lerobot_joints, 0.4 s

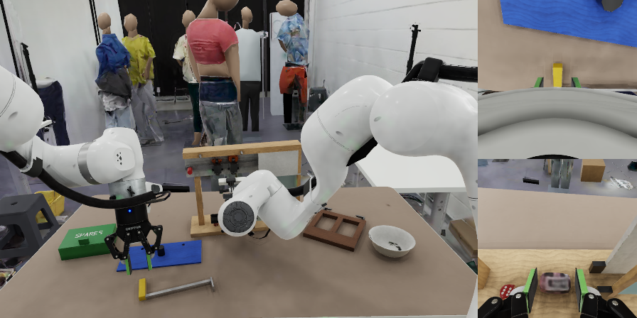R joints 17 29 25 -112 -112 141 129, 602 10 33, 85 8 -52, 9 -100 -1, 51. L joints -30 -5 11 -138 -13 114 -27, 357 240 54, -36 -10 -93, 26 -96 0, 45. Camera -268 -27 581, 93 1 -37, -1 -100 -4
{"right_j1.pos": 17.4, "right_j2.pos": 28.8, "right_j3.pos": 25.4, "right_j4.pos": -112.4, "right_j5.pos": -112.5, "right_j6.pos": 140.9, "right_j7.pos": 128.7, "right_grip.pos": 58, "left_j1.pos": -29.8, "left_j2.pos": -5.2, "left_j3.pos": 10.8, "left_j4.pos": -137.6, "left_j5.pos": -12.5, "left_j6.pos": 114.1, "left_j7.pos": -27.1, "left_grip.pos": 51}

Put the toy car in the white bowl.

{"right_j1.pos": 17.4, "right_j2.pos": 28.8, "right_j3.pos": 25.3, "right_j4.pos": -112.4, "right_j5.pos": -112.5, "right_j6.pos": 140.9, "right_j7.pos": 128.7, "right_grip.pos": 8, "left_j1.pos": -28.7, "left_j2.pos": -10.8, "left_j3.pos": 10.9, "left_j4.pos": -142.1, "left_j5.pos": -6.8, "left_j6.pos": 120.4, "left_j7.pos": -28.5, "left_grip.pos": 50}
